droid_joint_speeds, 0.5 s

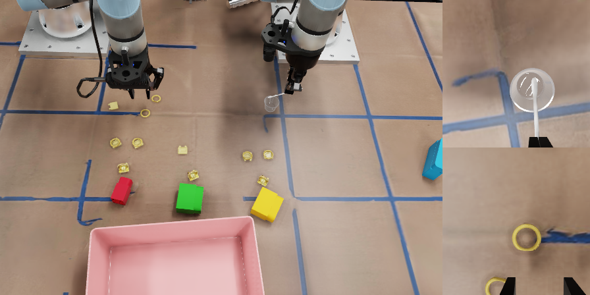R joints 109 -91 141 -140 -90 19, 281 -135 45, -1 0 -100, 1 -100 0, 36. L joints -89 -74 -145 -51 90 101, 292 245 86, 0 -1 -100, -99 17 0, 2. Camera 866 16 804, -49 6 -87, 2 100 6

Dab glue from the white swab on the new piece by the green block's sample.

[0.00, 0.20, -0.09, -0.10, 0.00, 0.00, 0.59, 0.00, -0.14, -0.08, 0.23, 0.00, 0.00, 1.00]
